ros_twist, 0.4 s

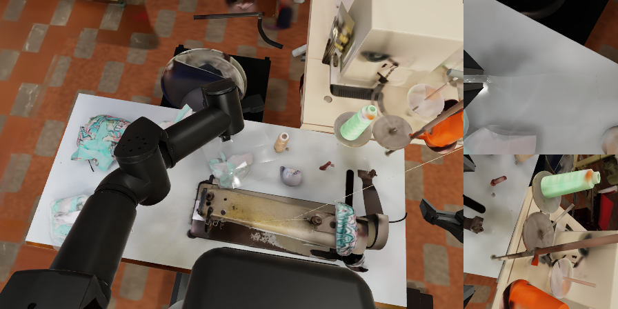R 353 -433 264, 74 32 -60, 38 -92 -2, 107. L 494 124 41, -11 -5 -99, -87 -47 12, 9. Camera 158 43 944, 29 5 -95, 17 -99 0

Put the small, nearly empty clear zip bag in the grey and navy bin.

right_twist: {linear: {x: 0.000, y: 0.000, z: 0.000}, angular: {x: 0.00, y: 0.00, z: 0.00}}
right_gripper: {position: 0.107}
left_twist: {linear: {x: -0.026, y: 0.011, z: 0.195}, angular: {x: 0.14, y: -0.25, z: -0.15}}
left_gripper: {position: 0.000}
